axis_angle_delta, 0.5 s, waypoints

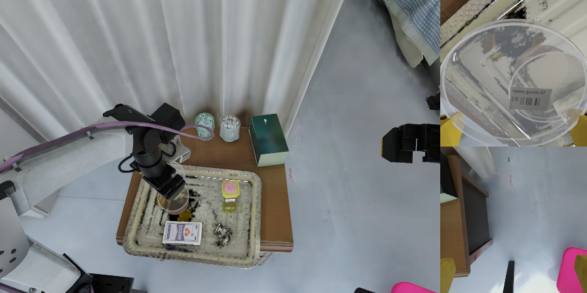R 278 -360 297, 45 0 -89, -2 -100 -1, 94. L 261 166 94, 0 0 -100, -56 -83 0, 82. Camera 5 -13 697, 53 5 -85, 9 -100 0

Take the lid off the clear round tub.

left position: 18.2 8.6 -0.4; rotation: 0.09 0.05 -0.99 4.3; gripper: 7.7
